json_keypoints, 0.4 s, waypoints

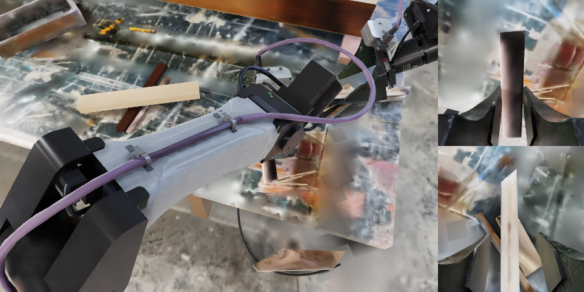R 497 -119 62, -10 88 -46, 99 13 4, 58. L 326 61 82, 54 1 -84, 9 -100 4, 25. Camera 45 115 624, 46 7 -89, 6 -100 -4
{"right": {"points": [508.5, -224.2, 117.4, 458.2, -123.8, 60.1, 535.0, -113.4, 63.3]}, "left": {"points": [262.2, 59.6, 182.9, 328.5, 38.7, 82.5, 324.5, 83.5, 80.7]}}

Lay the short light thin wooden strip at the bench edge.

{"right": {"points": [509.6, -223.9, 95.3, 456.8, -123.7, 39.9, 533.4, -113.3, 39.5]}, "left": {"points": [211.8, -15.5, 170.5, 271.1, -47.7, 70.8, 275.6, -28.2, 69.2]}}
